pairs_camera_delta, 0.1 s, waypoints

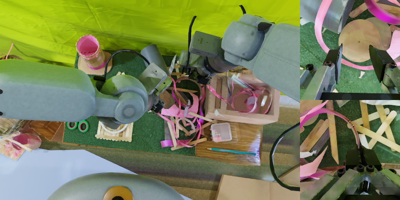R 128 -73 755, -22 15 96, 22 -96 20, 2. L 21 -6 754, 24 -1 97, 72 68 -17, 38. Camera 757, 0 -21 -98

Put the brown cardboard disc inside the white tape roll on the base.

R: position x=+0 y=+1 z=+0 rotation rx=-0.1 ry=+0.1 rz=-0.2 grip=-2 | L: position x=+10 y=-3 z=+2 rotation rx=-2.2 ry=-0.2 rz=-1.6 grip=+30
